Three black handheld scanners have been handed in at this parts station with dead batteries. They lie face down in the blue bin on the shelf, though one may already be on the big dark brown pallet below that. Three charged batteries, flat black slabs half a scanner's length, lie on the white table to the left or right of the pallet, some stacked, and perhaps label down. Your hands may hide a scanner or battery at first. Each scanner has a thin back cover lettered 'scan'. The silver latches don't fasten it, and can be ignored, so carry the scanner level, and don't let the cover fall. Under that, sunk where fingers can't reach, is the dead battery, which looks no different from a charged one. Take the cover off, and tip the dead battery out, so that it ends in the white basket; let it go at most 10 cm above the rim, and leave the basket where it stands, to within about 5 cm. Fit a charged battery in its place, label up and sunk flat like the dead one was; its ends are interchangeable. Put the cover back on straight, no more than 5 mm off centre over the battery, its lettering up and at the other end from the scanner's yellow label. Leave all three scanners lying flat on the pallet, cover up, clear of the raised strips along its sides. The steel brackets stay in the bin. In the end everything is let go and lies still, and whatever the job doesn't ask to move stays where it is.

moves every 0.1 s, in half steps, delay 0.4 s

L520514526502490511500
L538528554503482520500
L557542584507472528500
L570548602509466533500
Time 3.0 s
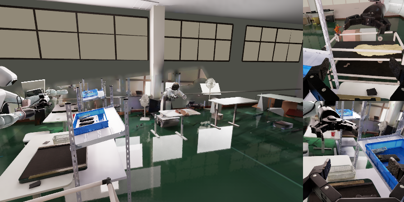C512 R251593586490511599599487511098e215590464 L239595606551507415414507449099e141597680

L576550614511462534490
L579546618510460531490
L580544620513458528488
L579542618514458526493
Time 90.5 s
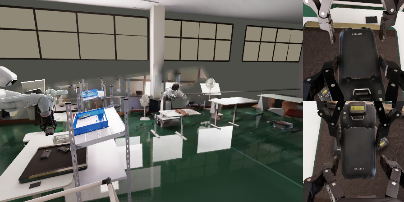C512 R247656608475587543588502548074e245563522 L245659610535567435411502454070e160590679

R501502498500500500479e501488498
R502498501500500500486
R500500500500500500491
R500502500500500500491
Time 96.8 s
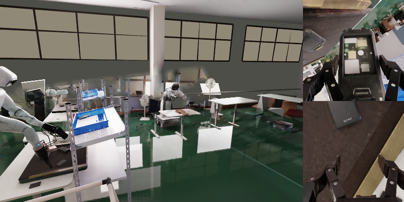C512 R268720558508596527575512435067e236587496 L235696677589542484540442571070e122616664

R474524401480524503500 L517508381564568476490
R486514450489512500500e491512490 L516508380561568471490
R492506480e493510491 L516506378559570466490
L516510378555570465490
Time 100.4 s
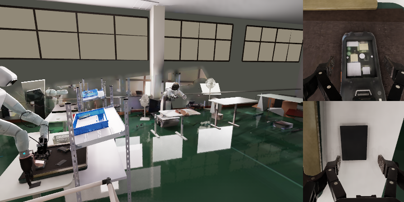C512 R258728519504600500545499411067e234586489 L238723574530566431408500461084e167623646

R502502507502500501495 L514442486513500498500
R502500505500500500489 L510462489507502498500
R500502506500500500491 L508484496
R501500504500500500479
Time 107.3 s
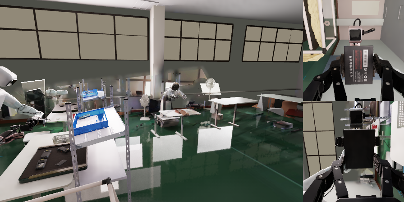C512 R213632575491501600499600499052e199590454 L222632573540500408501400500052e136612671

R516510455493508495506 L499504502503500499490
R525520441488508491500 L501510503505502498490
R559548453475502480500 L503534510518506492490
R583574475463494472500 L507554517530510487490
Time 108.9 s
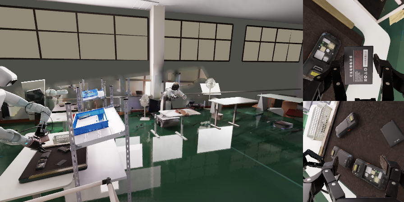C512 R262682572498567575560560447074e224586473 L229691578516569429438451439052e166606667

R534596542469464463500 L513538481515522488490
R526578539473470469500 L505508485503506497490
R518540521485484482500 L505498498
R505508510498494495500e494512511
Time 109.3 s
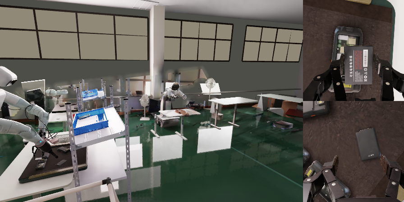C512 R273707581507585553586522454074e234590494 L233713575513586450412487455052e179608655

R506500496e494510494
R502502494
R499502496
R501500496
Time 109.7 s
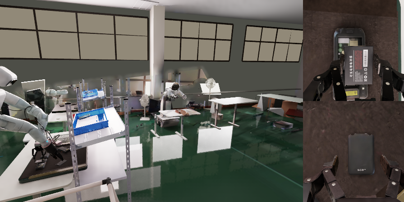C512 R277719587514590542595501468074e237594511 L234716573513587453409491460052e182609651

hold
hold
hold
hold
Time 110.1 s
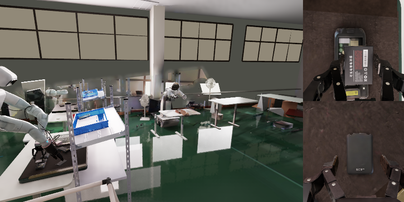C512 R277720587514590542595501467074e236595510 L234716573513587453409491460052e182609651

hold
R502516501499498497500 L510500489
R504532501 L521502478
R499538504 L524508475498502499490
R495536507 L523512477
R496526505 L515518488
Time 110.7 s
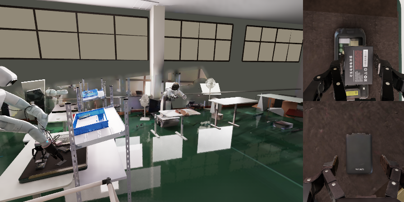C512 R278720586514590542595500468074e236595511 L235716573513587453409491460052e183609650

R494516504 L505520491
R494506504501500503495 L500516500
R494502504501498503495 L500510506
R495502502499500502489 L502504507
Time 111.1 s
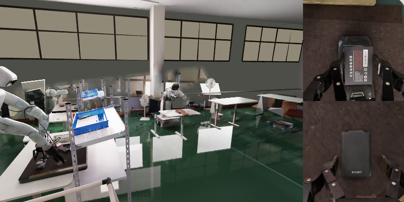C512 R279727586515590541595499468074e233600514 L239718570513587452408492461052e186609645

R494502504500500500492 L501504509503498497490
R496502505500498500482 L499506508505496493490
R498502499500500500485 L495506507505498491490
R499502496500500500490 L492508505507498492490e489498519
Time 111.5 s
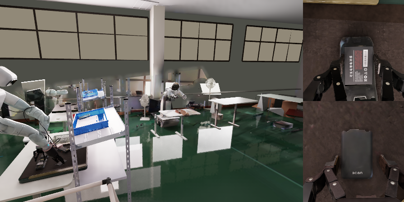C512 R279728586514590542595499469071e232602516 L240720570513587452408492461052e186610643

R499502496500500500491 L494506504505500493490e493496514
R499502496499502502491 L497502503
R499502497499500502491 L502502505
L499502504502498501514
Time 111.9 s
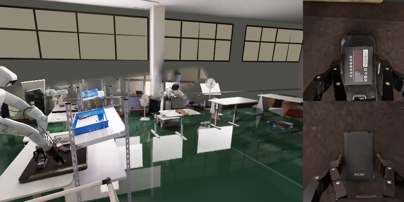C512 R278728588514590542595500469059e232602517 L240721571518587455409497458052e184611646

L499502504502498501514
L497502501500502500512
L497502501
L501502504
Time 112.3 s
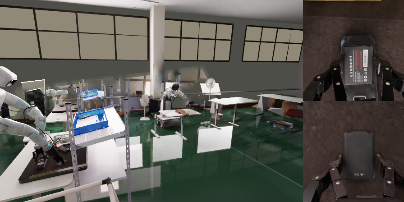C512 R279728587514590542595500469059e232602517 L240721571520588456409500459052e183610648

hold
hold
hold
L500498500
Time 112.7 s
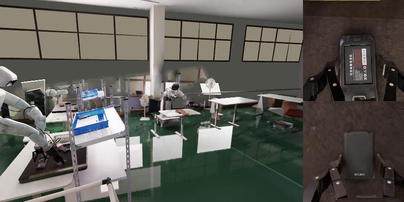C512 R279728587514590542595500469059e232602517 L240721571520588456409500459064e183610648

L499490502
L499482502
L498478510
L496480518
L497490514
L501494504
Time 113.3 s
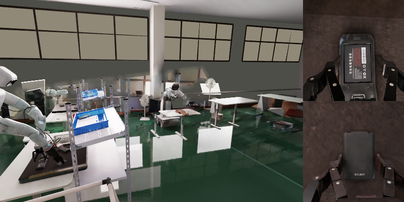C512 R279728587514590542595500468059e232602517 L239720571519588456409500459065e183610648

L501496498
L501496498
L501498498
L501498496
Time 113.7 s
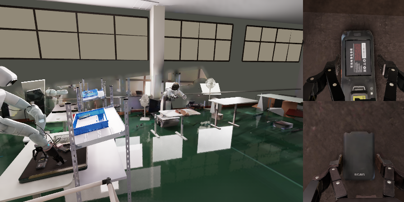C512 R279728587514590542595500468059e232602517 L238718574520588457409500459065e182609651

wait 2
R496484499 L505478521496494501500
R496466499 L512460545490490503500
R481448495499480497490 L518442579487490500500
R464440493499464496490 L522434599484490498500
R420452480501448498490 L520432609483496494500
R391460471500438500490 L518434610483498489500
R379476469501440503490 L512446596486500486500
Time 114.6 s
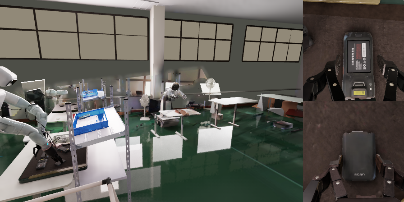C512 R276724586512590541596501470059e234599512 L239711577520585451410497457065e180606656

R382488474502442501490 L505458580490500488500
R398504476503452499490 L495484545493500495500
R415514482503460499490 L496502518
R458508491501480498490 L495506502
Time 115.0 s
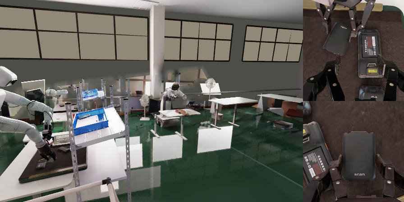C512 R257716581496591542600499510059e236593502 L244695594526576440409498459065e171601668

R489500502 L497502497
R506494506 L496502499
R508494507 L498504499
R506494506
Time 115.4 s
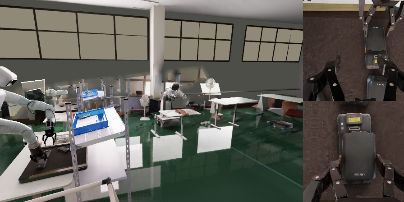C512 R238718576483590540591499541059e234593497 L244692602529572437409501459065e167600671

R506494506
R504496506
R503498503
R501498503
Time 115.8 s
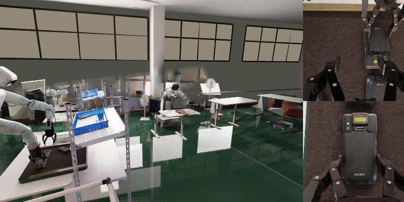C512 R237718576483590539591499542059e234593497 L244692602529572437409500459065e167600671

hold
hold
hold
hold
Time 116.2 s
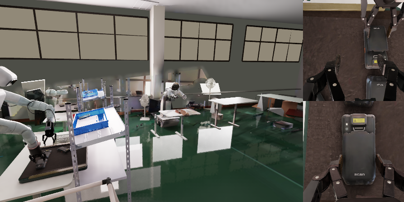C512 R237718576483590540591498542059e234593497 L244692602529572437409500459065e167600671

R503508497502500501490
R505518493504500499490
R500526489
R496526492
R498518499
R494512504
R495508502
R497504503
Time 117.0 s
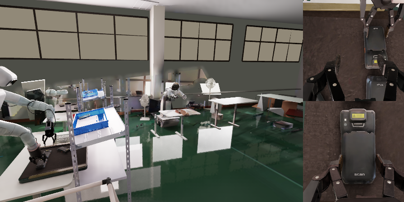C512 R239721575484590541591497542059e232596496 L244692602529572437409500459065e167600671

R497502503
R495500502
R496500501
R496502501
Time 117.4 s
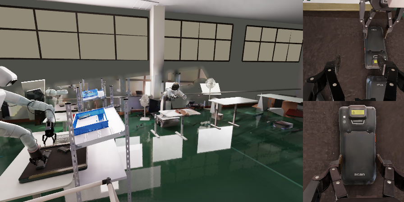C512 R239723575484590541591497542059e232597497 L244692602529572437409500459065e167600671

hold
hold
hold
hold
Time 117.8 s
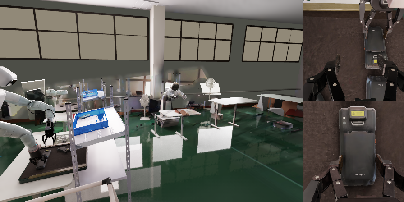C512 R238723575484589542591497542059e232598497 L244692602529572437409500459065e167600671

R500500500502500501506 L480500531501500503500
L462502565
R499500497500500500514 L444508607504500506500
L433510627504498506500
R503500499500500500508 L430506634505496504500
R504500499 L430506634508494503500
R502492501 L437506616508494503500
R498486499 L448504596506494502500
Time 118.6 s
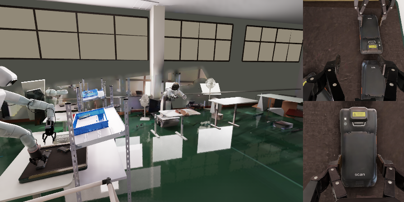C512 R238723575483589542591497542061e232598497 L237692612526573437408499461065e164598674

R504466489 L472502554
R510450478501500503500 L494498521
R523432453 L503496503
R529422432502500505500 L503498503
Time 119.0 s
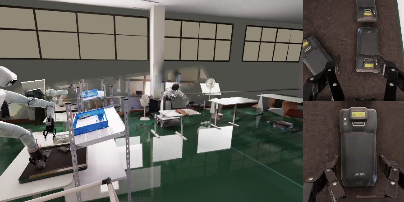C512 R238722575483589542591497542071e232597496 L222694638526576440408500460065e156594679

R534420417504500506500 L503498503
R537422414504502506500 L504498501
R532434422
R527444437501504503500
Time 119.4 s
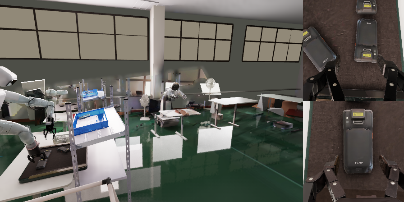C512 R239713571482589543591498542071e233592491 L219694643526577441409499458065e155593680

R512470466
R506490489
hold
hold
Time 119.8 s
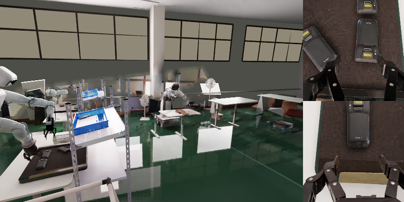C512 R246698554479587545590500543071e232583481 L220694643526577441409499458065e155593680

hold
hold
hold
hold
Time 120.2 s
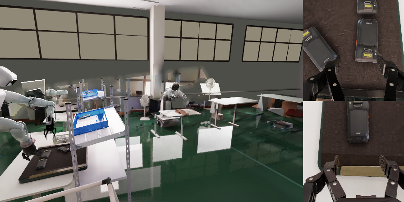C512 R248694549479587545591500542071e231581478 L220694643526577441409500458065e155593680

hold
hold
hold
hold
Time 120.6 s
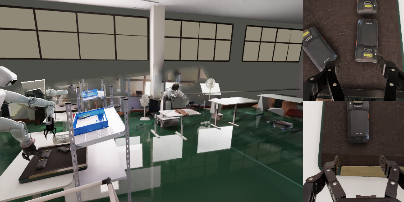C512 R248694550479587545591500542071e231581478 L220694643526577441409500458065e155593680

hold
hold
hold
hold
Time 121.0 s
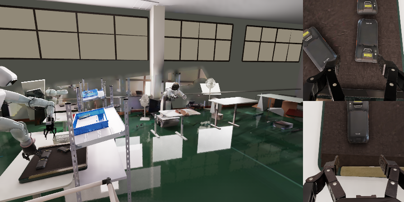C512 R248694550479587545591500542071e231581478 L220694643526577441409500458065e155593680

done
